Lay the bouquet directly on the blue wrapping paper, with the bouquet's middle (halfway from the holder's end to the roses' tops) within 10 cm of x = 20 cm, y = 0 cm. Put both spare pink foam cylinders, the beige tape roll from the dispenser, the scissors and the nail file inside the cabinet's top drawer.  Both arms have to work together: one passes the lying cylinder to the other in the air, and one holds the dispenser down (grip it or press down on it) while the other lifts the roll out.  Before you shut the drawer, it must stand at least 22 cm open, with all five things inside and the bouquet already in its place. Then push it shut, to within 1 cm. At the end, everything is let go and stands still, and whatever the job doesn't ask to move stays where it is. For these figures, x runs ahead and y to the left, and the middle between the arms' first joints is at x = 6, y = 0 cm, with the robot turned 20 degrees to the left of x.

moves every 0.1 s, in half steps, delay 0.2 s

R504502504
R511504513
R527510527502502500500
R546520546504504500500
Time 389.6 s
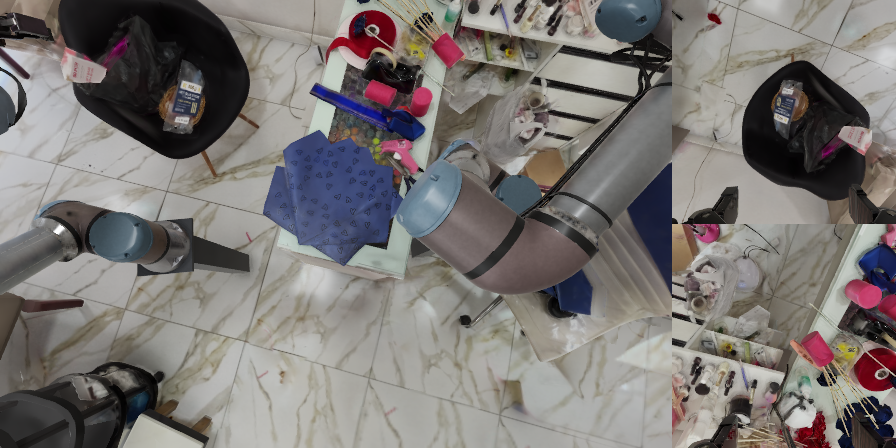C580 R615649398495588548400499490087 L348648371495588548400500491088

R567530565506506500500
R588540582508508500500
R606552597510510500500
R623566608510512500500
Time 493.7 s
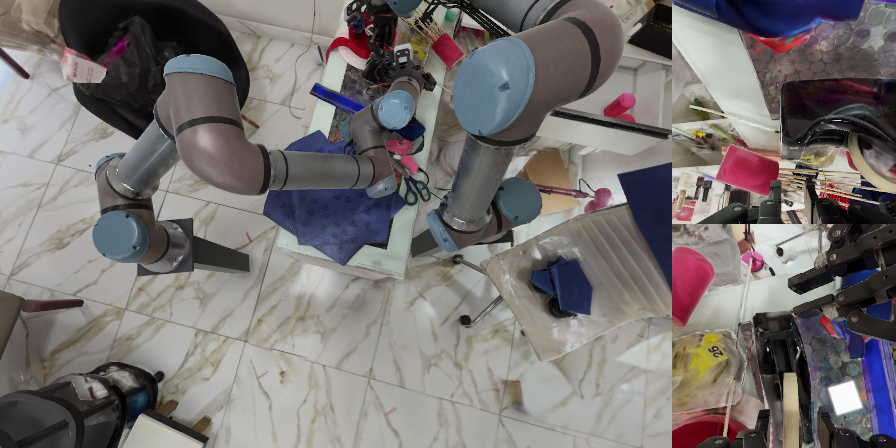C580 R535723420518598490450500413040 L558723407531557576407500538003

R502526500 L509526526
R502522500 L509524524
R502518500 L505520518
R502512500 L503520514
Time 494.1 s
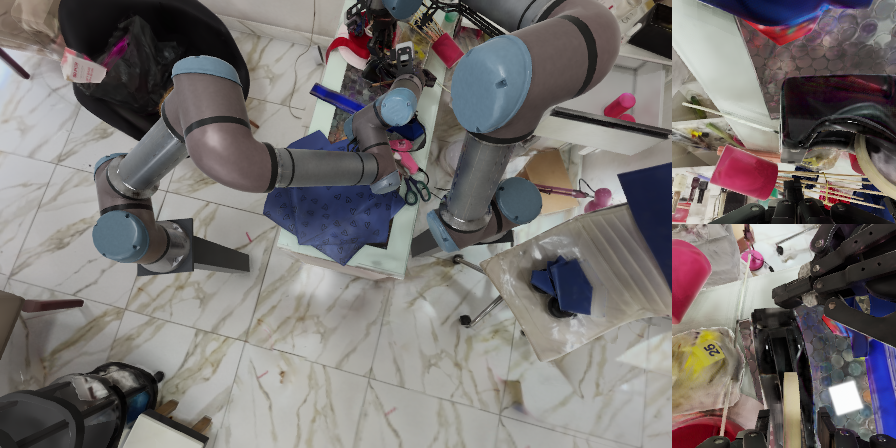C580 R535726420518598490450500413040 L559725410531557576407501537000

R502508500 L502522510
R502506500 L502524508
L500524508
L500524506
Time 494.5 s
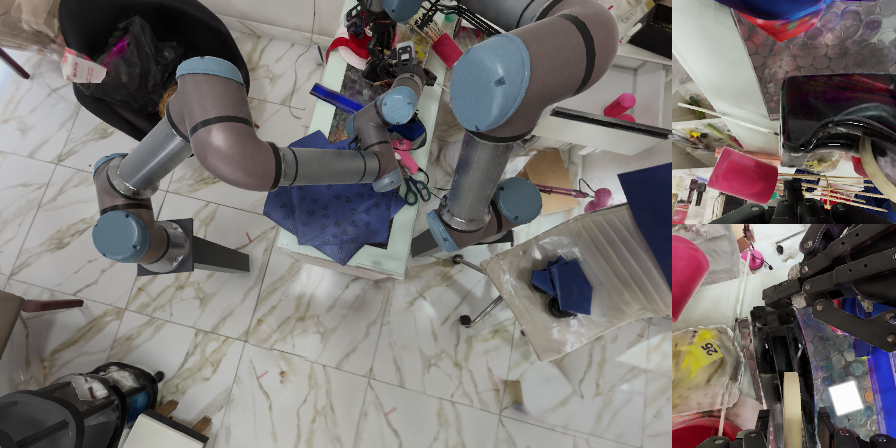C580 R535727420518598490450500413040 L559727412531557576407501537000

L500522506
L500520504
L500518504
L500516504
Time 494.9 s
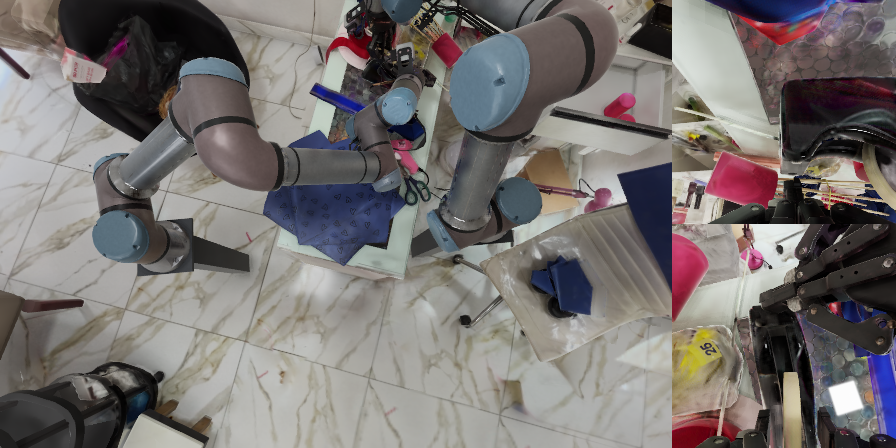C580 R535728419518598489450500413040 L560729412531557576407501537000

L498516504
L498516504
L498516502
L498516502
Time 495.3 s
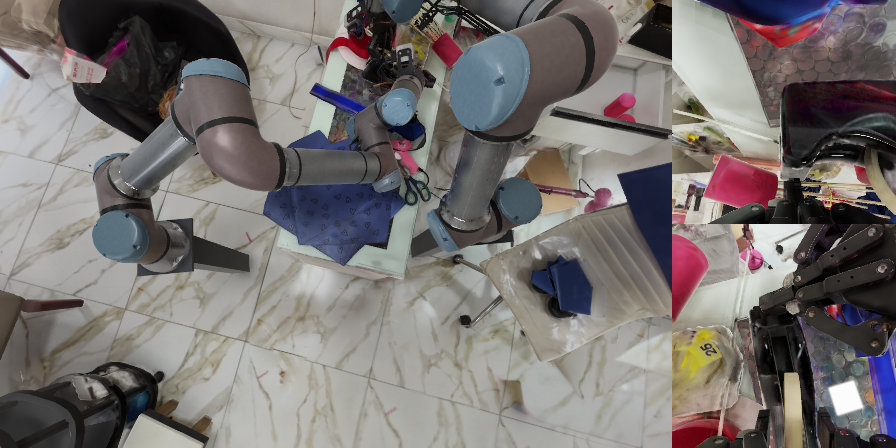C580 R535728420518598489450500414040 L560730412531557576407501537000

L498516502
L498514502
L498514502
L498514502
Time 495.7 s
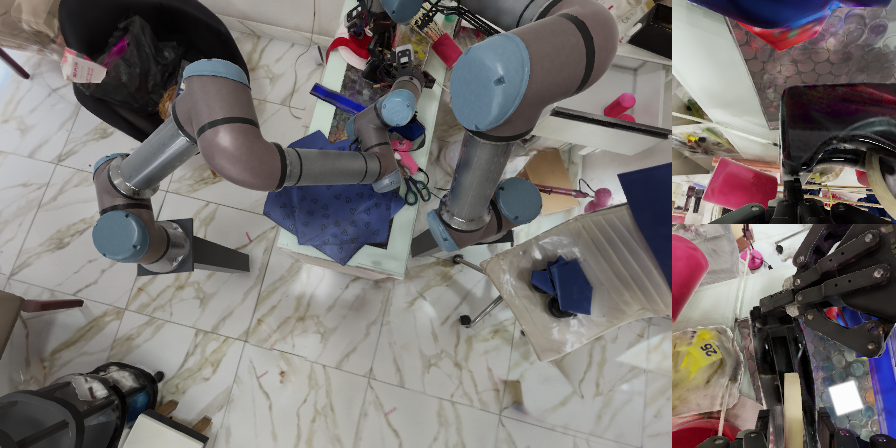C580 R535728420518598489450500414040 L560731412531557576407501537000

L498516502
L498516502
L498516502
L498516502
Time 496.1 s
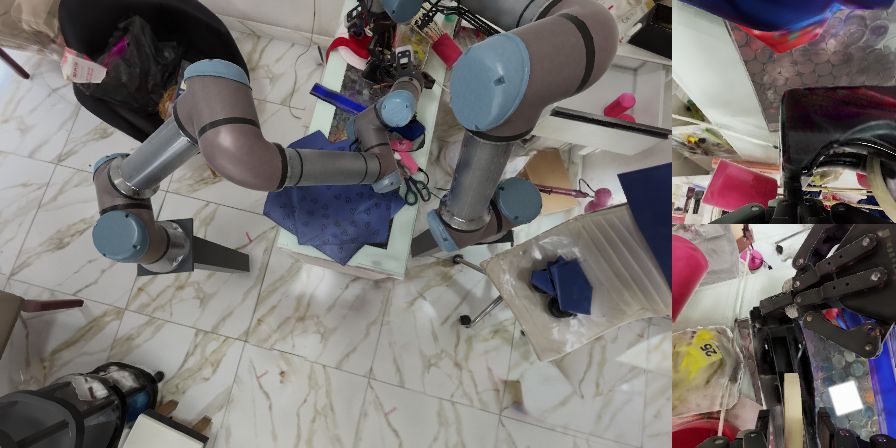C580 R535728420518598489450500414040 L560732412531557576407501537000

L498516500
L496516500
L496516500
L496516500
L496516500
L496516500
L496516500
L496516500
L496516500
L496516500
L496516500
L496516500
R500500500500500500460 L496516500
R500500500500500500460 L496516500
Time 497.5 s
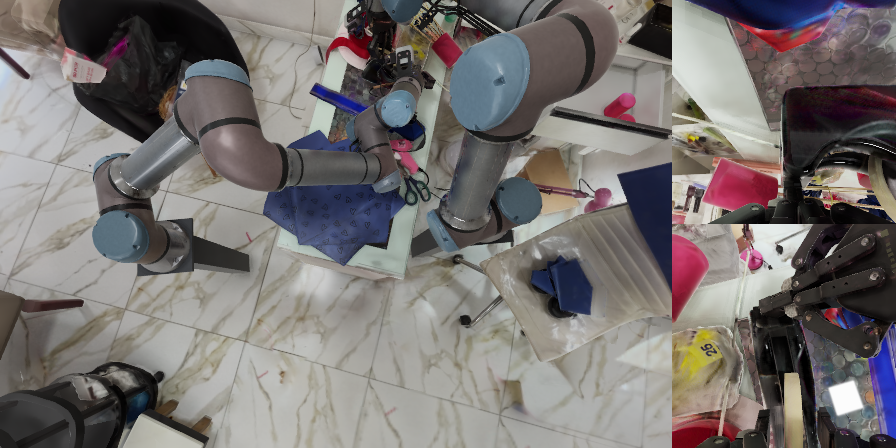C580 R535728420518598489450500414040 L560732413531557576407501537000

R500500500500500500460 L496516500
L496516500
R500500500500500500471 L496516500
R500500500500500500486 L496516500
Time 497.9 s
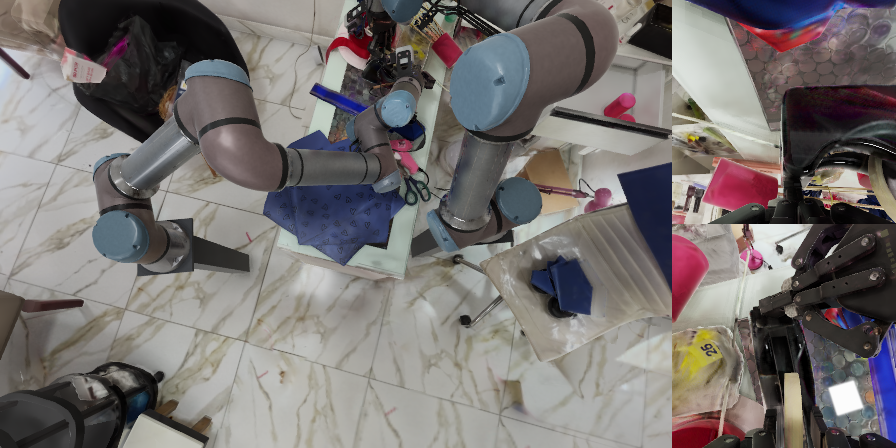C580 R535728420518598489450500414011 L560732413531557576407501537000

R500500500500500500492 L496516500
R500500500500500500492 L496516500
R500500500500500500492 L496516500
L496516500
L496516500
L496516500
L496516500
R500488500 L496516500
R500476500 L496516500
R500464500 L496516500
R500454500 L496516500
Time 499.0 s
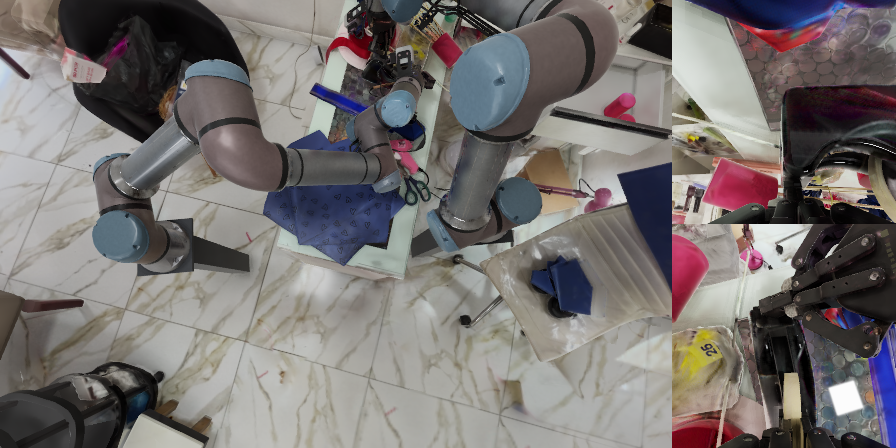C580 R535727420518598489450500414008 L560732413531557576407501537000

R500450500 L496516500
R500450500 L496516500
R500448500 L496516500
R500452500 L496516500
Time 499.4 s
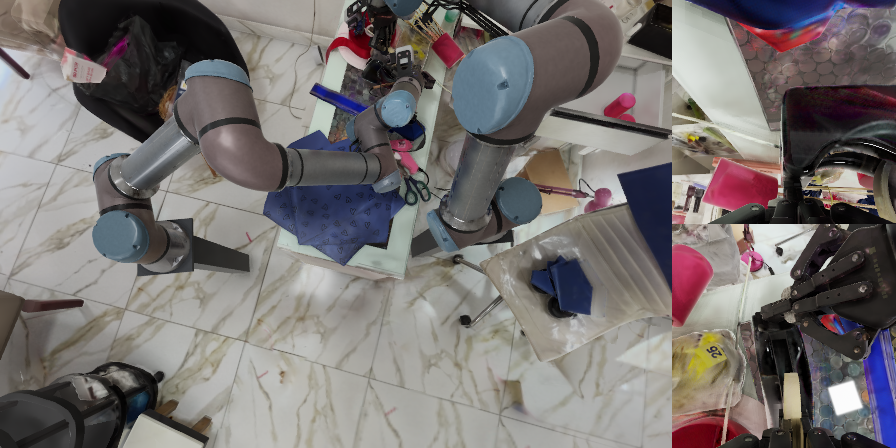C580 R535722420518598489450500414008 L560732413531557576407501537000

R500452500 L496516500
R500452500 L496516500
R500452500 L496516500
R500450500 L496516500
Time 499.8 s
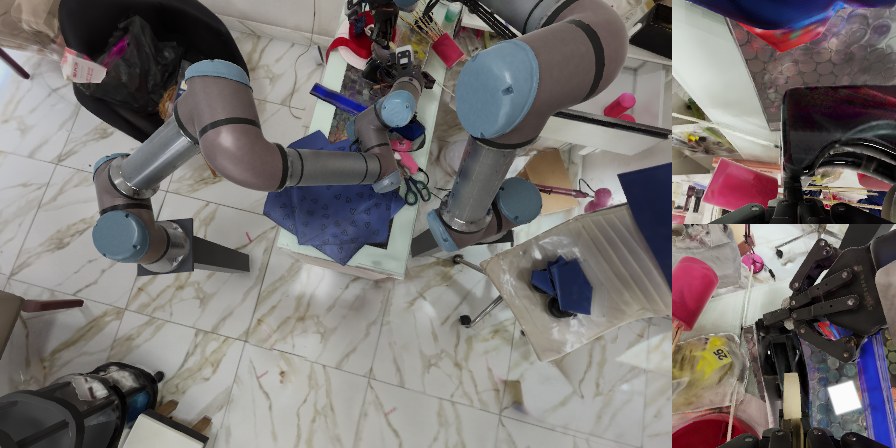C580 R535716420518598489450500414008 L560732413531557576407501537000

R500450500 L496516500
R500452500 L496516500
R500456498 L496516500
R500458498 L496516500
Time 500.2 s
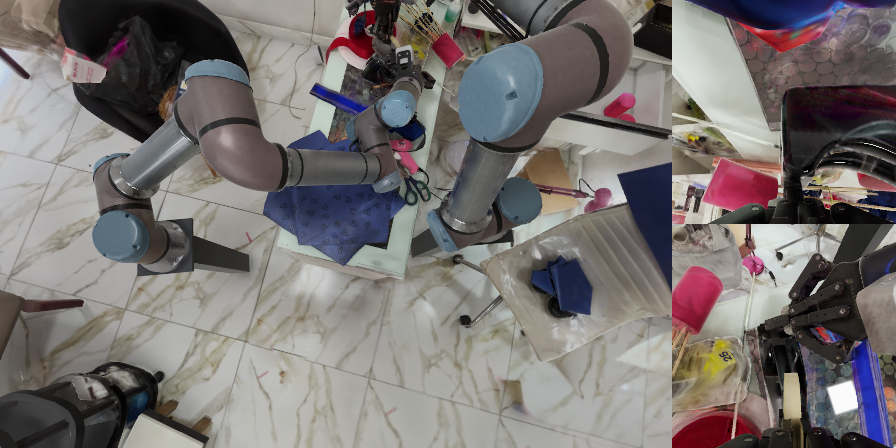C580 R535711420518598489450500414008 L560732413531557576407501537000

R500464500 L496516500
R500462500 L496504500500498504540
R498462500 L498492500500498504540
R500460500 L498480500500498504540
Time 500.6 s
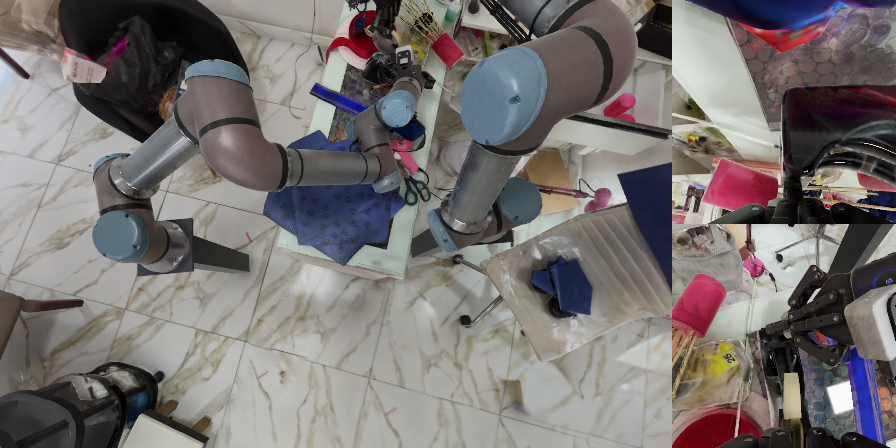C580 R535705420518598489450500414008 L560732413531557576407501537000

R500458500 L500468500500500502540
R500456500 L500458500500500502540
R500462500 L502456500500500500526
R500472500 L500468500500500500512
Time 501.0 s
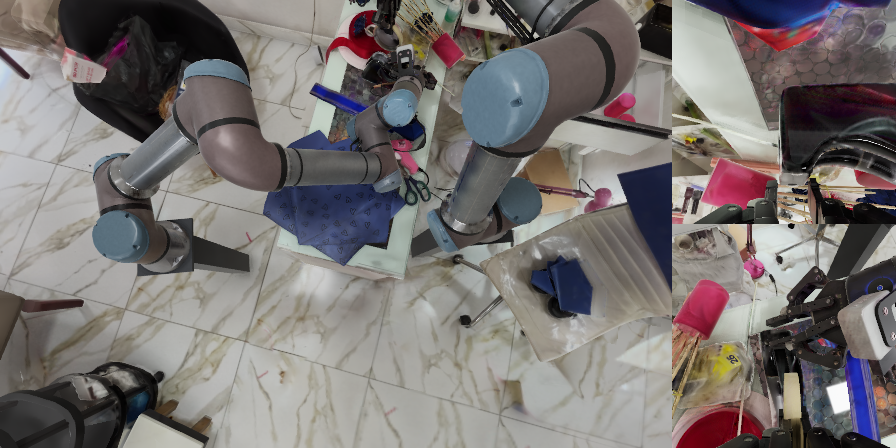C580 R535701420518598489450500414008 L560729412530557576407500537041

R500482500 L500480500500500500513
R500488498 L500490500500500500506
R500494498 L500494500
R500496498
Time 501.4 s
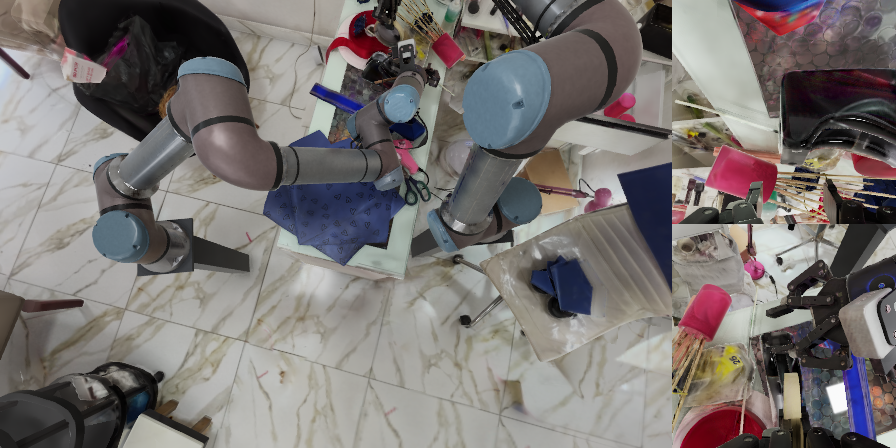C580 R535698420518598489450500414008 L560726412530557576407500537053

hold
hold
hold
hold
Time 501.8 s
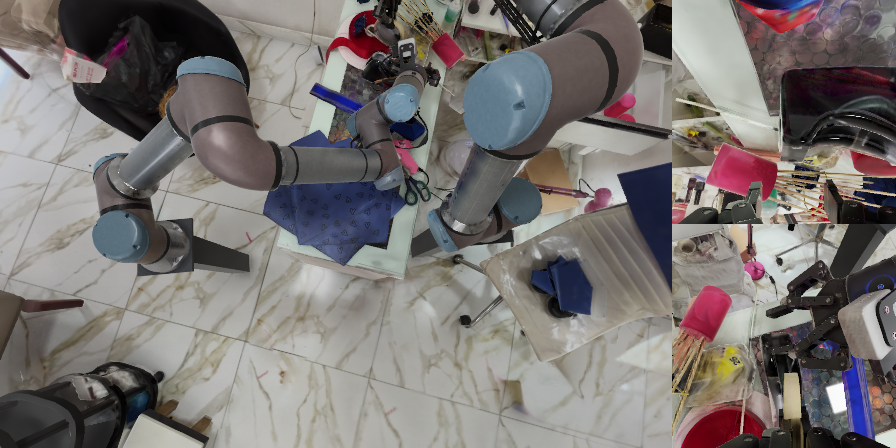C580 R535698420518598490450500414008 L560725412530557576407500537053

hold
R514502509502502500492
R553506533506510498492
R615508565512520497492
R698510599518534491492
R781512617525546487492
R742508595521540489492
R798508588523548483492
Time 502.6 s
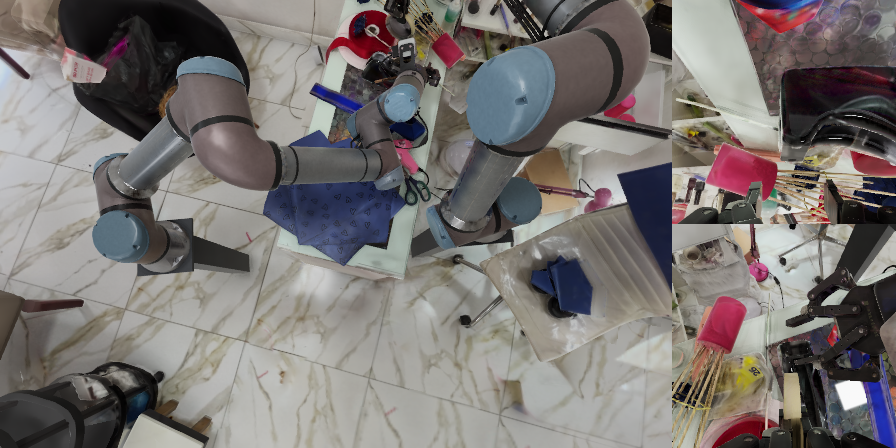C580 R550698428520598493442506419008 L560725412530557576407500537053

R725506559517536487492
R792504548521546481492
R727502531517536487492
R798500514519548479492
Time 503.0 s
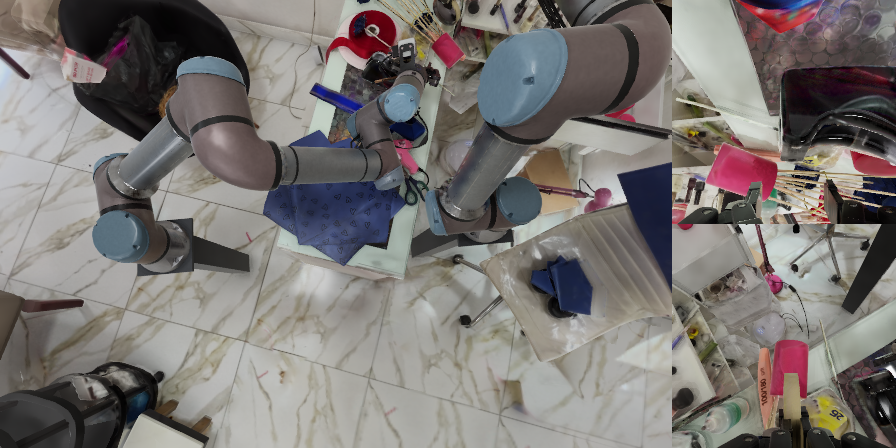C580 R582699438525597498429517431008 L560725412530557576407500537053

R732500503515538485492
R797498478517548477492
R729498477513538483492
R783496445515548477492
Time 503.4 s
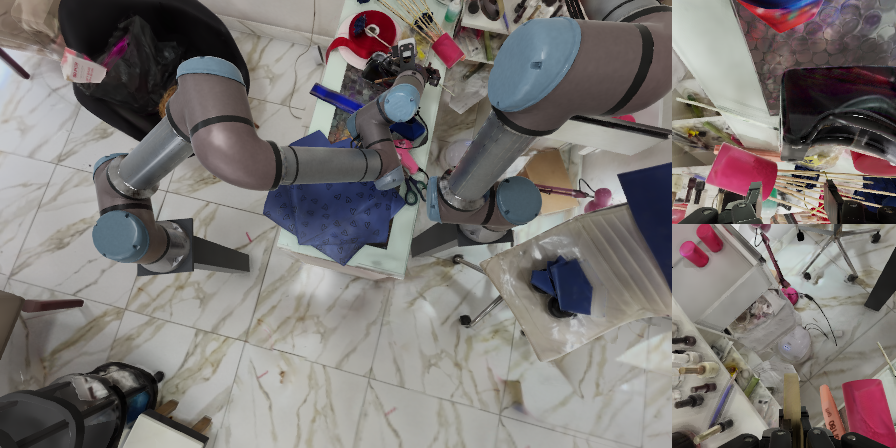C580 R613699440532595500420527446008 L560725412530557576407500537053

R716496452511538482492
R758492420511546476492
R693494433509536482492
R721492404509542478492
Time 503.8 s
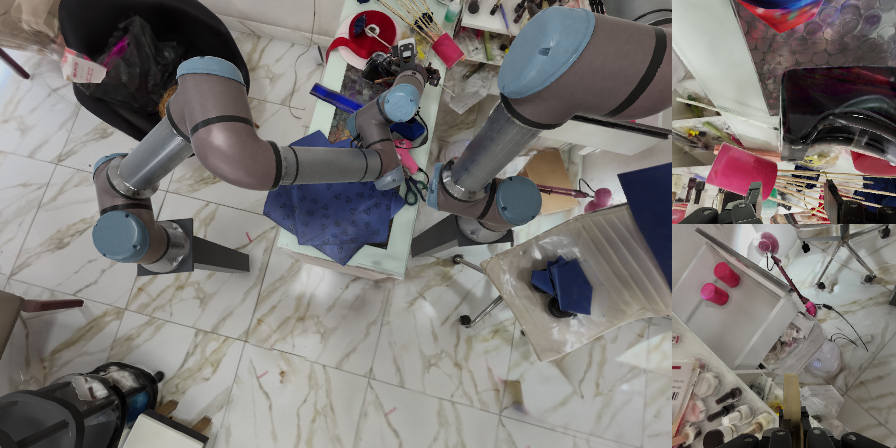C580 R643699436539592499415536463008 L560725412530557576407500537053

R724490386507544478492
R677492404507536482492
R663492402505534482492
R622494420503526486492
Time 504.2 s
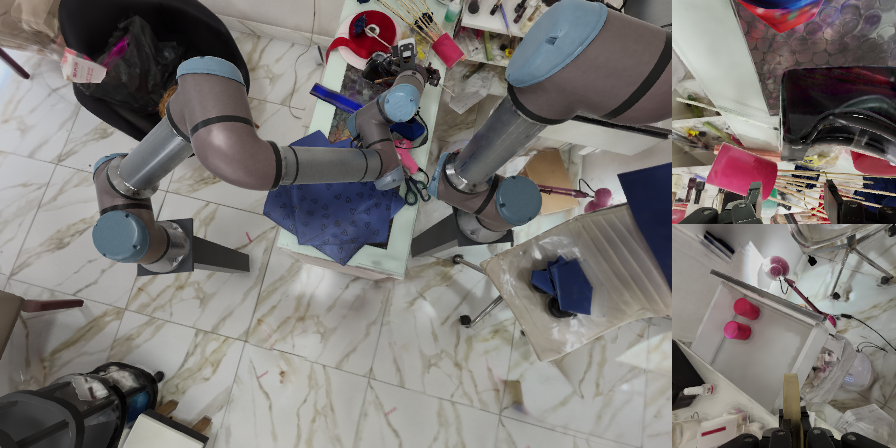C580 R671698423548588495413546481008 L560725412530557576407500537053

R585496442502518490492
R554496462500512494492
R529498479500506498492
R517500489
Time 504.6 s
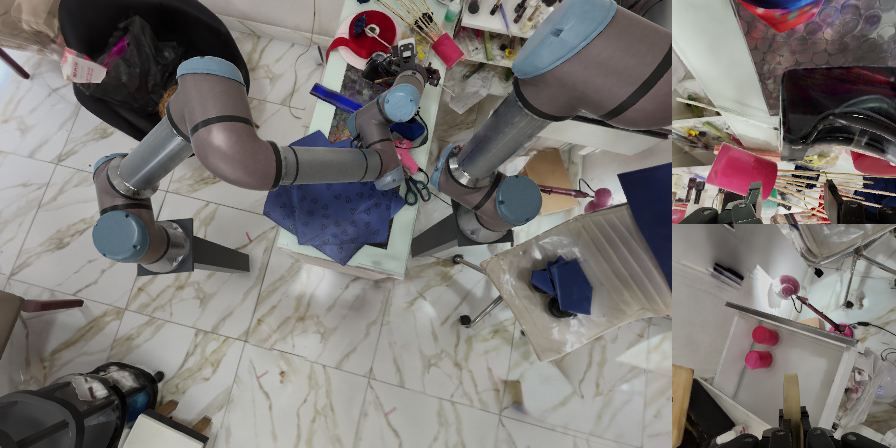C580 R683697416551586492414550488008 L560725412530557576407500537053

R508500492
R506500494
R504500496
hold
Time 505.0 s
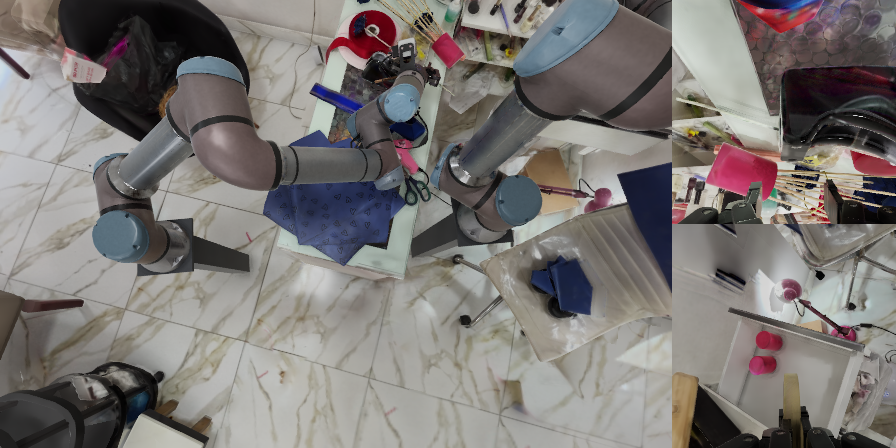C580 R684697415551586491414550489008 L560725412530557576407500537053

hold
hold
hold
hold
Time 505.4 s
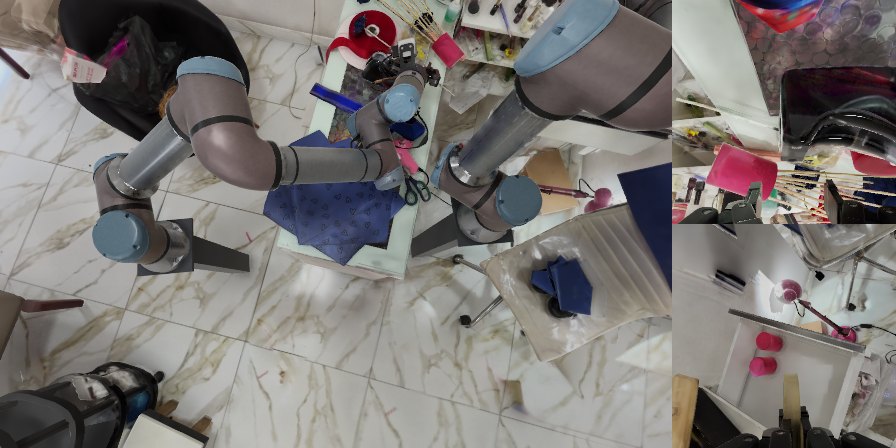C580 R685697415551586491414550489008 L560725412530557576407500537053

R512510507500502498492
R545538516504506496492
R595578526506514492492
R649626531511522488492
R693672527513530487492
R661646520511526488492
R674670502511530486492
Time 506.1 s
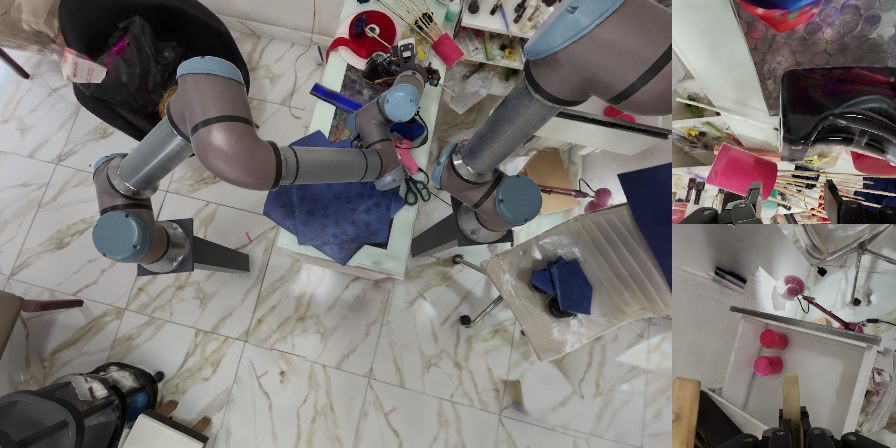C580 R697707418553584490415553496008 L560725412530557576407500537053

R677686484511530484492
R639650483509524488492
R638660468509524486492
R620650462509522488492
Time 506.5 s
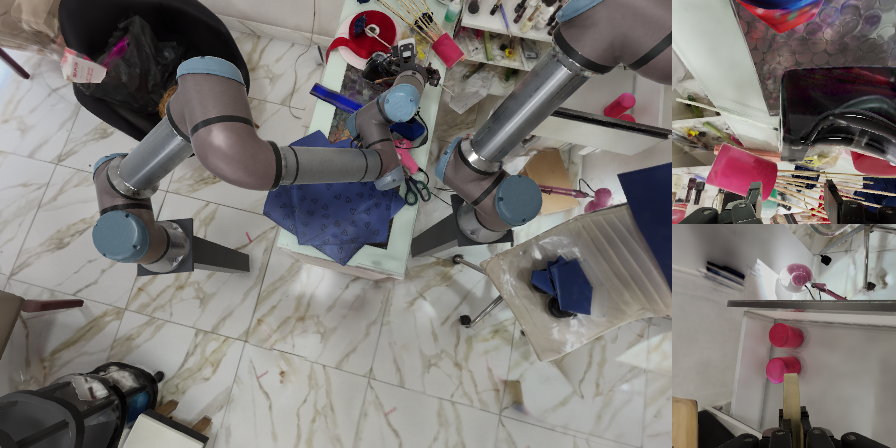C580 R718728418556582487419558509008 L560725412530557576407500537053

R598628463506520490492
R569592471506514492492
R543558480504510496492
R523532489502506498492
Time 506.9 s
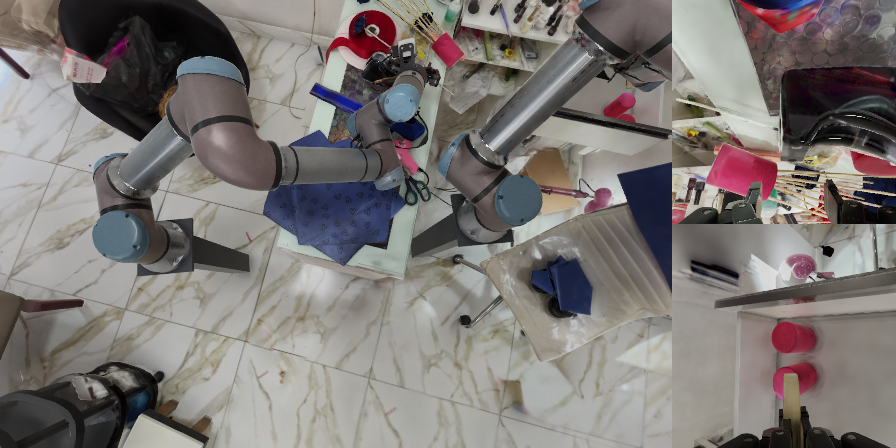C580 R732745414559579485423561518008 L560725412530557576407500537053

R512516495
R506508498
R504504500
hold
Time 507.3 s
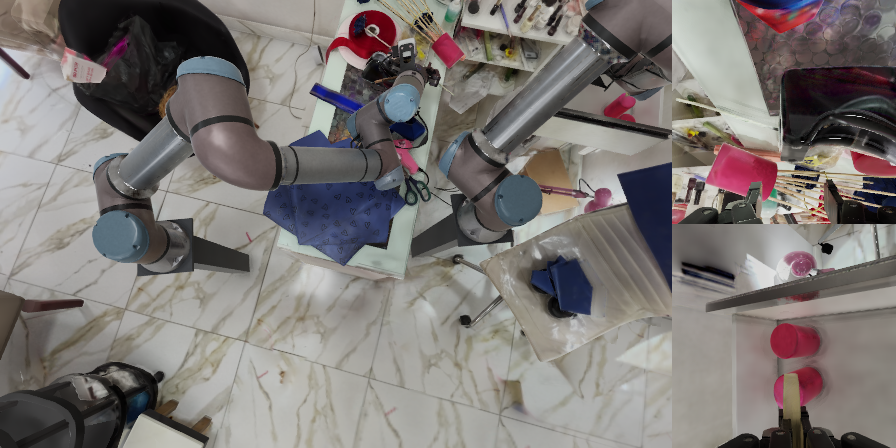C580 R734748413559579484423561520008 L560725412530557576407500537053

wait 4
R498512500
R498524500
R498534500
R498542500
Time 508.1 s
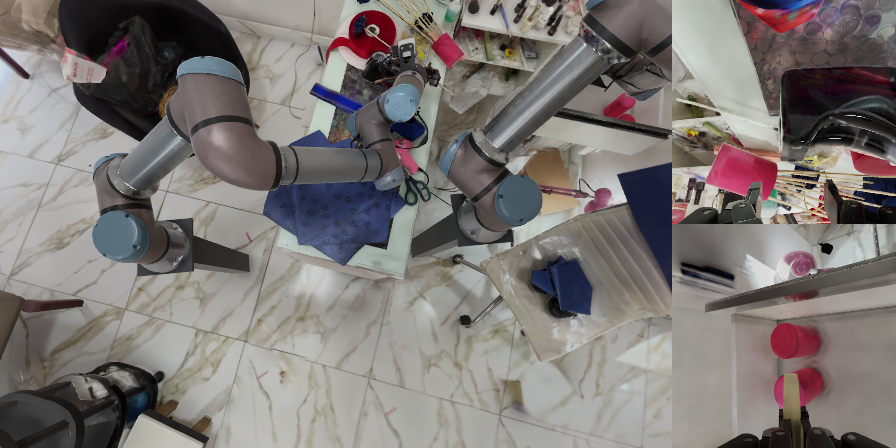C580 R734749413559579484424561520008 L560725412530557576407500537053

R498548500
R498550500
R498548500
R498548500
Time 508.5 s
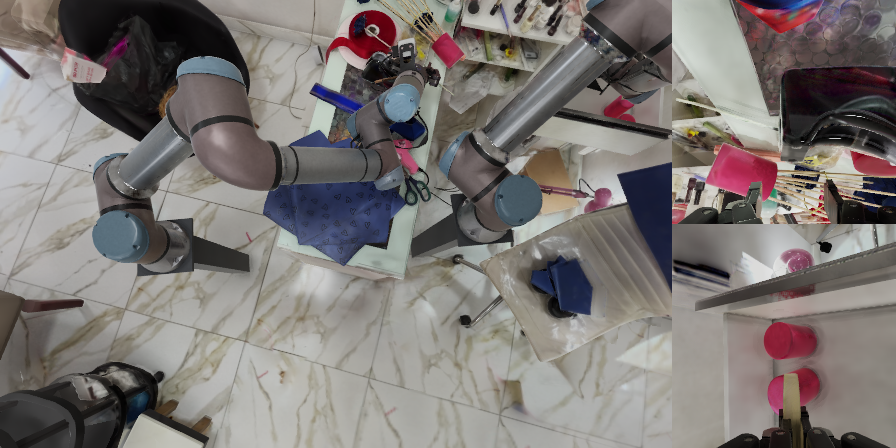C580 R734754413559579484424561520008 L560725412530557576407500537053

R498548500
R498548500
R498550500
R498550500
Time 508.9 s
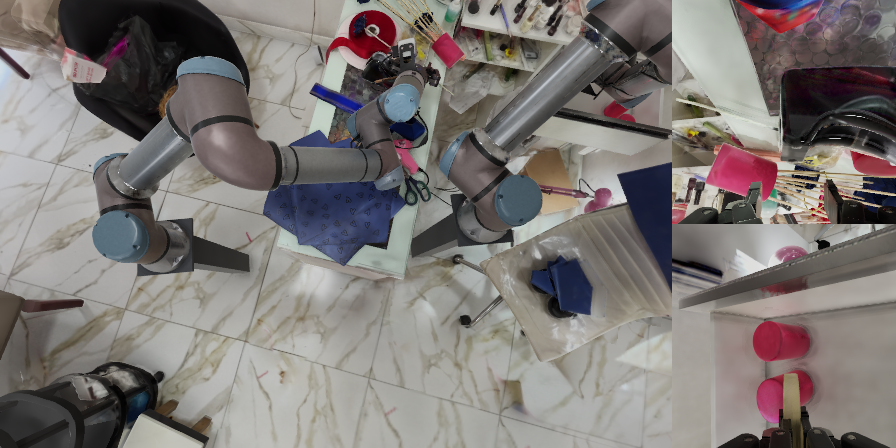C580 R734760413559579484423561520008 L560725412530557576407500537053

R498550500
R500546500
R500546502
R500546502
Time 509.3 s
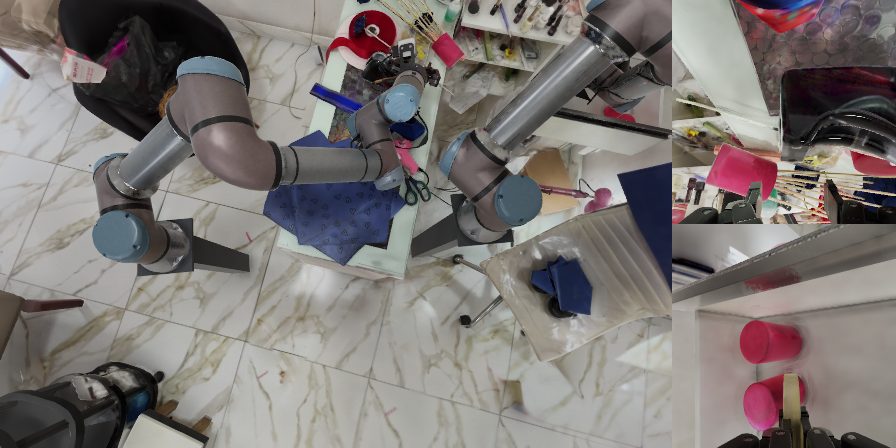C580 R734767413559579484423561520008 L560725412530557576407500537053

R500548502
R498548500
R498550500
R498550500
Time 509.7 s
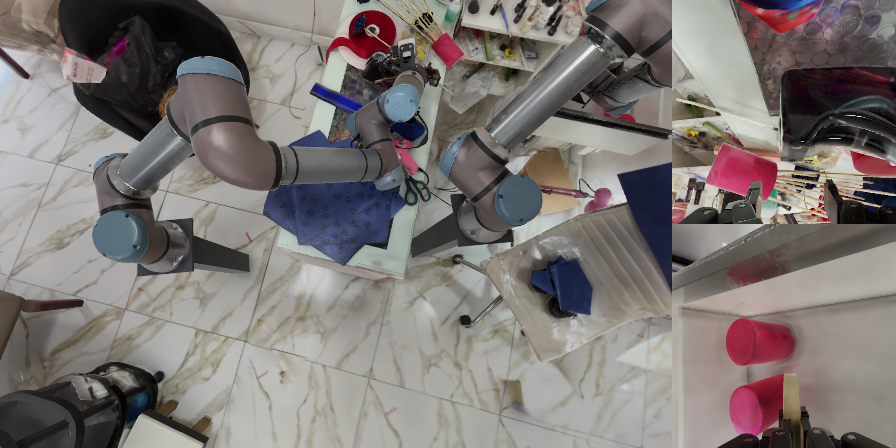C580 R734772413559579484423561520008 L560725412530557576407500537053

R500548500
R500542502
R500538502
R500528502
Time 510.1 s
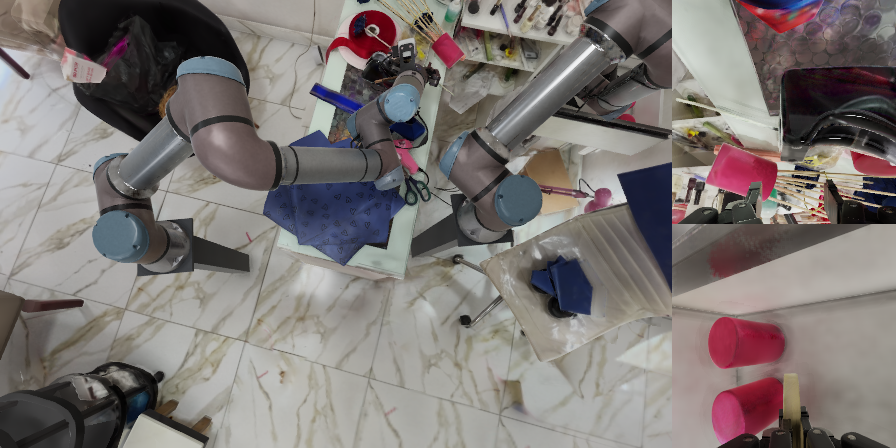C580 R734778413559579484423561520008 L560725412530557576407500537053

R500518500
R498510500500498500540
R498506500500498500540
R498502500500498500540
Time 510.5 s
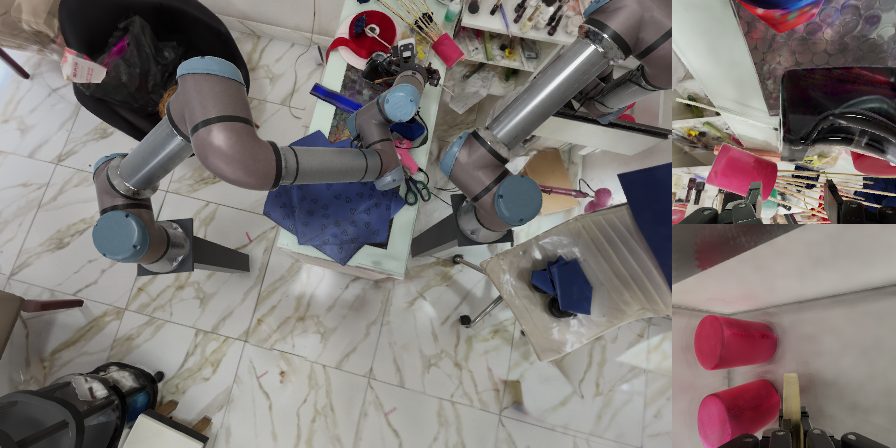C580 R734780413559579484423561520008 L560725412530557576407500537053

R498502500500500500540
R498502500500500500540
R500502500500500500540
R500500500500500500540
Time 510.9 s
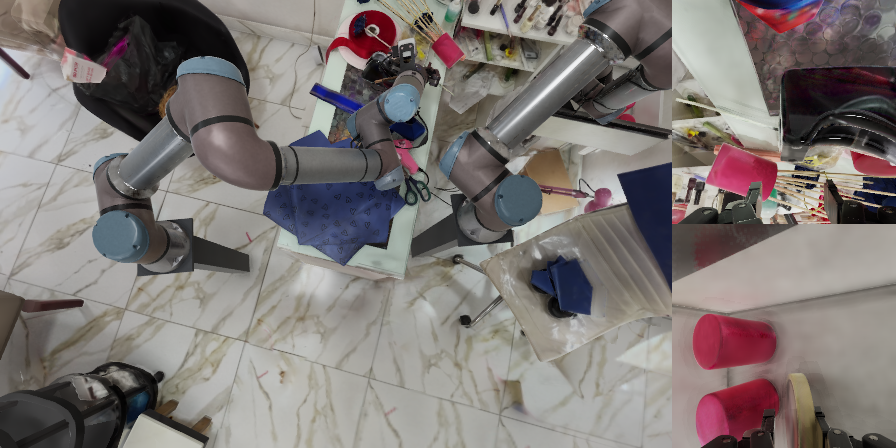C580 R734781413559579484423561520047 L560725412530557576407500537053

R500500500500500500540
R500500500500500500534
R500500500500500500522
R500500500500500500507
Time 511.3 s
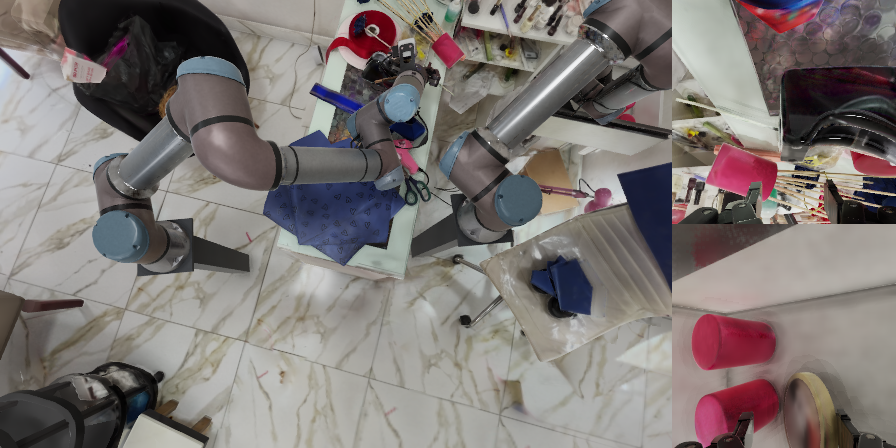C580 R734781413559579484423561520081 L560725412530557576407500537053

hold
hold
hold
hold
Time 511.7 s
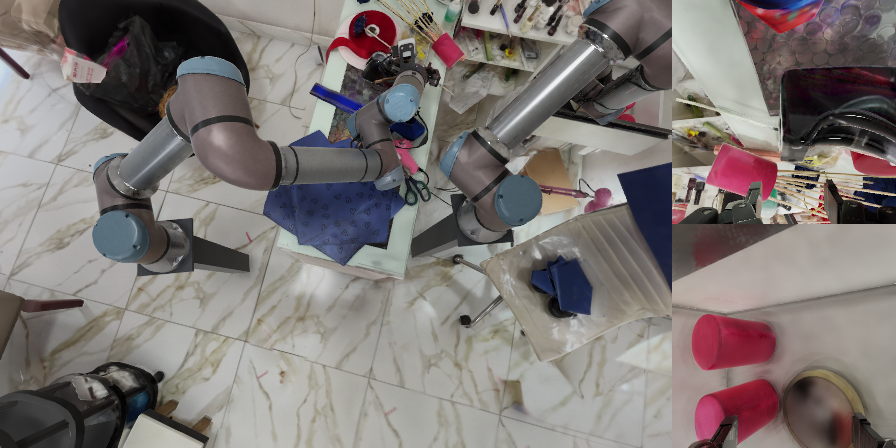C580 R734781413559579484423561520087 L560725412530557576407500537053

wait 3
R496488502
R490478504
R486466505
R484456507
R484452507
R486450507
R488448507
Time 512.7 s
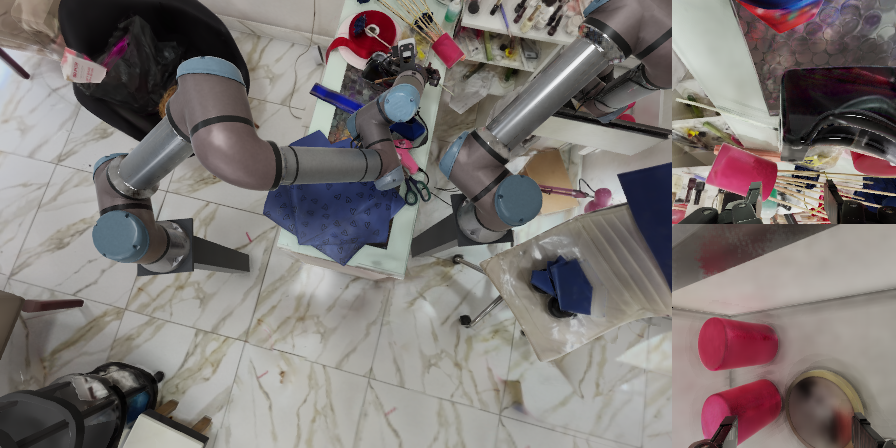C580 R733777413559579484423561520087 L560725412530557576407500537053

R490448508
R492460506
R494470506
R494482504
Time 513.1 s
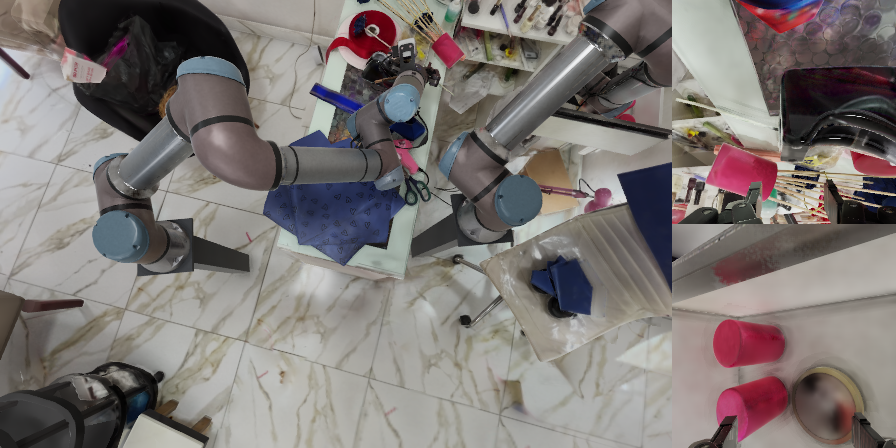C580 R732771413559579484423561520087 L560725412530557576407500537053

R496488504
R496492504
R496494506
R498496506
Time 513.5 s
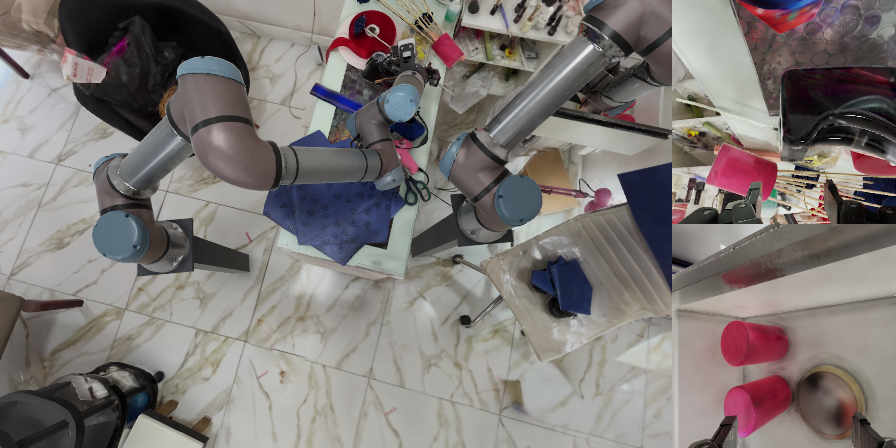C580 R731770413559579484423561520087 L560725412530557576407500537053

R498498504
hold
hold
hold
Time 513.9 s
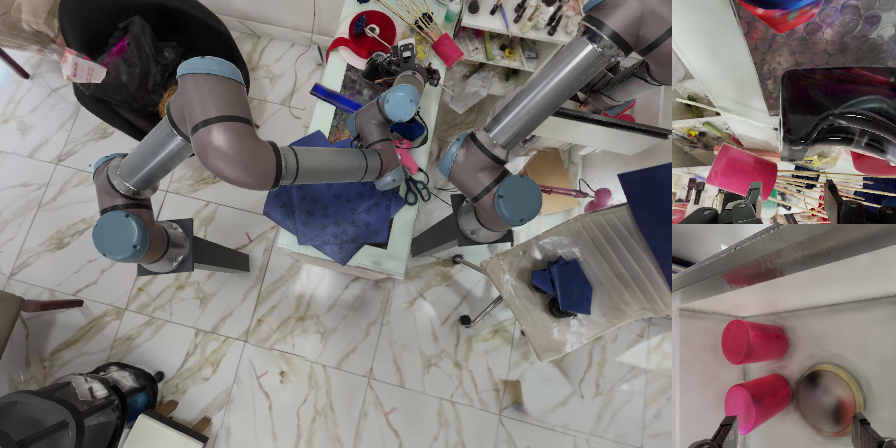C580 R731769413559579484423561520087 L560726412530557576407500537053

hold
L496494502
L480476503498500502500
L456450506496500502500
L424414508494502504500
L387384509492502506500
L352360505488502507500
L312342499486502509500
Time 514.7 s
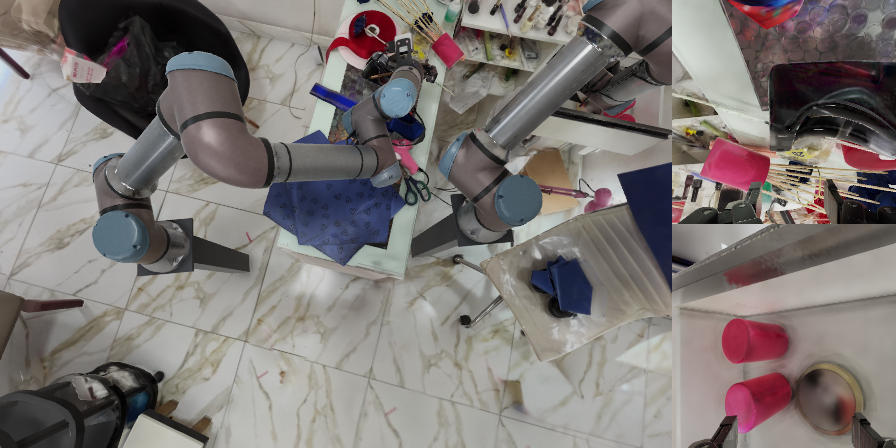C580 R731769414559579484423561520087 L554719413530559575407499537053

L274336487484502509500
L316374487488502507500
L291378476486502507500
L266388461486502507500
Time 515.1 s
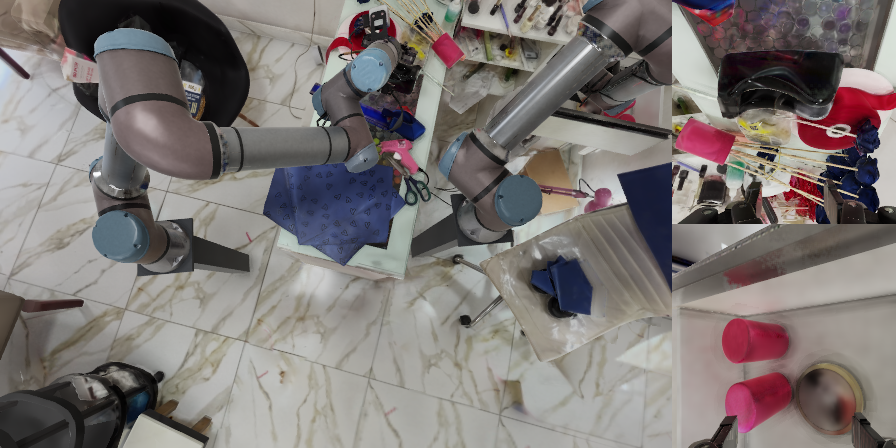C580 R731769414559579484424561520087 L529699413528565571408498538053

L307414467488502505500
L276418451486502507500
L251432436484502507500
L296450444488502505500
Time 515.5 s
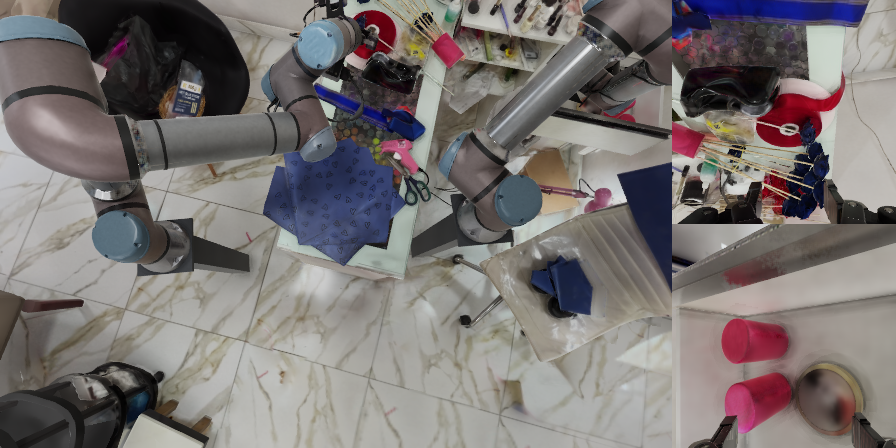C580 R731769414559579484423561520087 L504687408527570567408498539053

L271462429486502505500
L256478416484502505500
L305488431488502505500
L290502418486502505500
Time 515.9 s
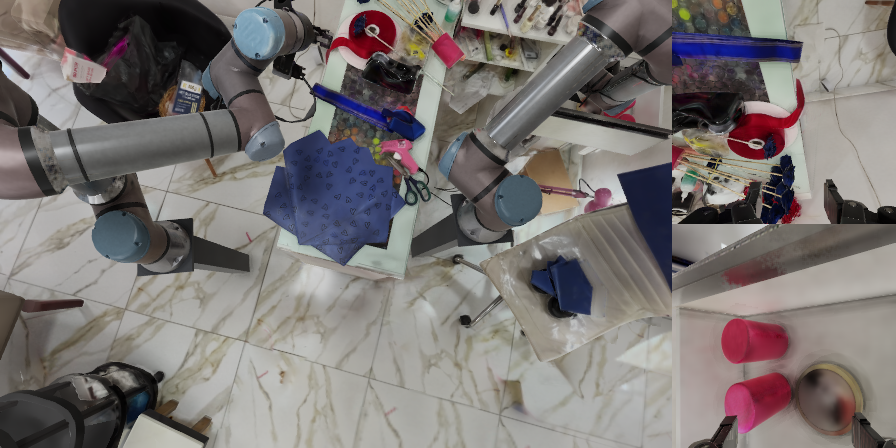C580 R731769414559579484423561520087 L476681400525574562408498540053

L288518410486502505500
L282532402484502503500
L289542398484502503500
L312550405486502503500
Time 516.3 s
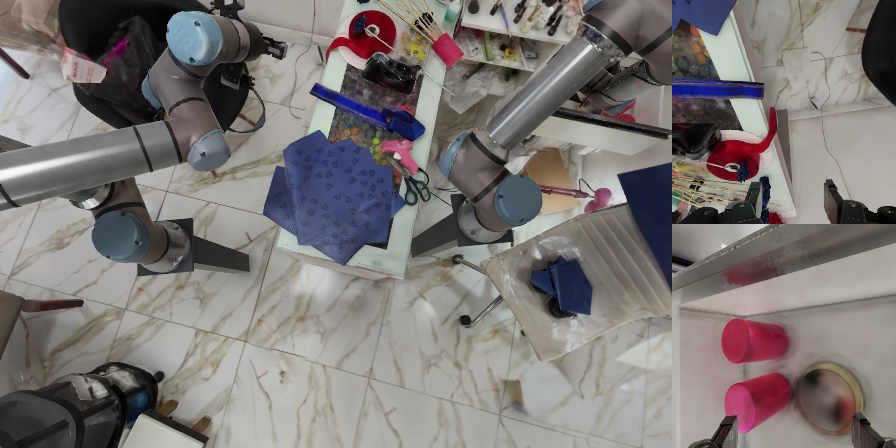C580 R731769414559579484423561520087 L451682390524578557409498541053

L348548419488502501500
L389540439492502502500
L430528461
L459516476
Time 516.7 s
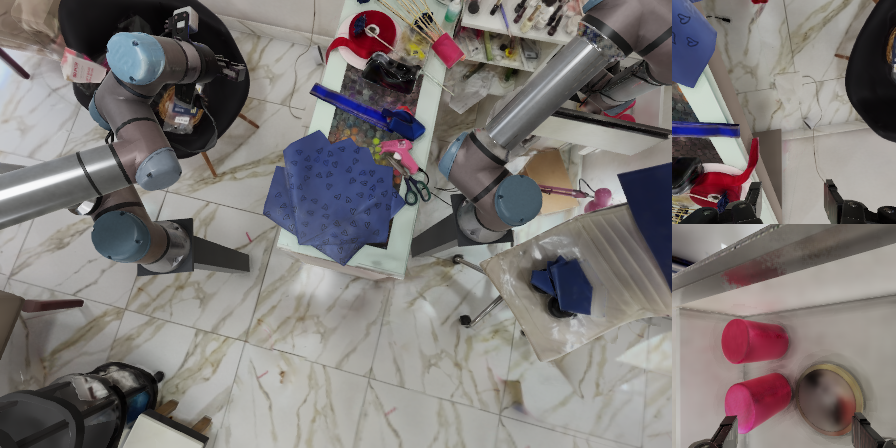C580 R731769414559579484423561520087 L431688380524581553409500542053

L478508489
L490504494
L494502498
hold
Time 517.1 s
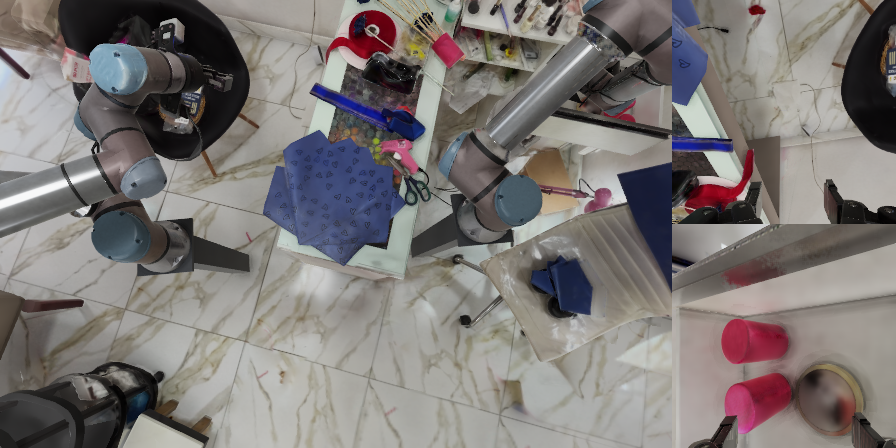C580 R731769414559579484423561520087 L428689378524582552409500542053

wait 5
R494496504502498502500
R473484517506492506500
R440468533509482514500
R399444553517470525500
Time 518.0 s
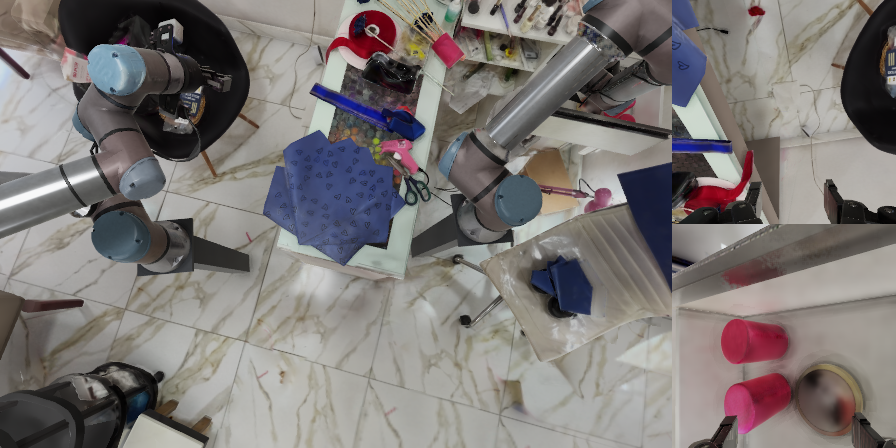C580 R731770414559579485423561520087 L427689378524582552409500542053

R350424571522458535500
R302404585530448543500
R256386587536438548500
R299408567530450537500
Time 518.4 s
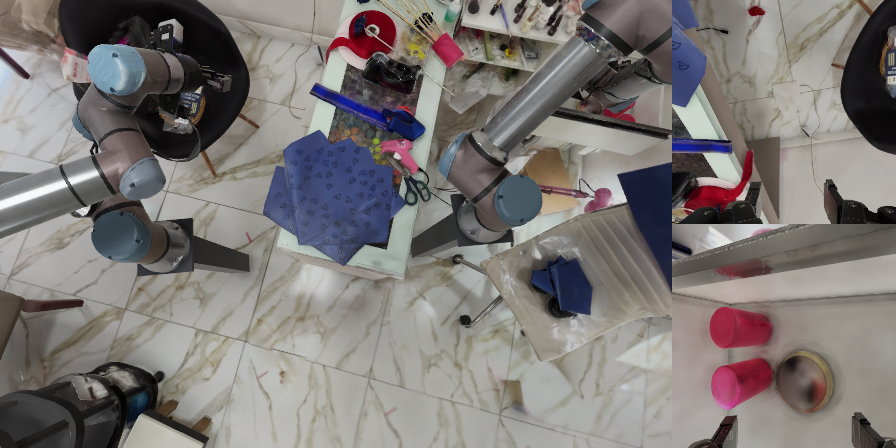C580 R718763420550586498415550513087 L427689378524582552409500542053

R269398559532446540500
R241388548536440544500
R288410536528452535500
R256396527532446538500
